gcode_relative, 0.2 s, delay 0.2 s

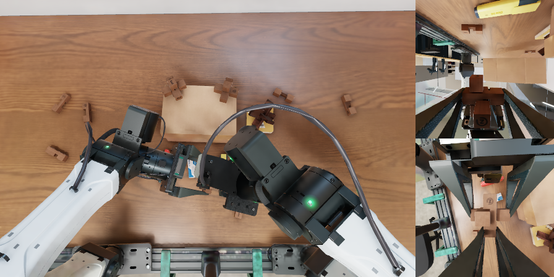R 182 -25 180, 10 44 -89, 97 -25 -1, 17. L 191 10 166, -23 -90 -36, 97 -24 -1, 61. Camera 145 4 705, 25 1 -97, 0 -100 -1

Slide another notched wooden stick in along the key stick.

T1 G91 G1 X0.1 Y0.3 Z-2.8 A-0.5 B0.5 C0.0 S0.0
T2 G91 G1 X0.0 Y0.2 Z-0.6 A0.3 B0.0 C0.1 S20.3
